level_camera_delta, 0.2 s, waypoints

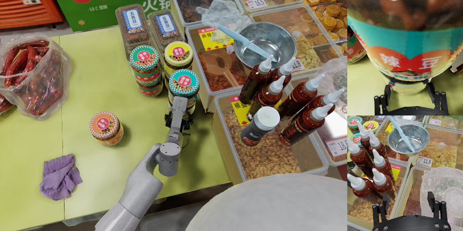R 450 445 249, -47 58 67, 82 -1 58, 71. L 23 820 376, 14 58 81, 99 -1 -16, 69. Camera 843, 0 91 42, 100 0 0

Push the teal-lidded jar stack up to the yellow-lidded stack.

L494491482501500500499
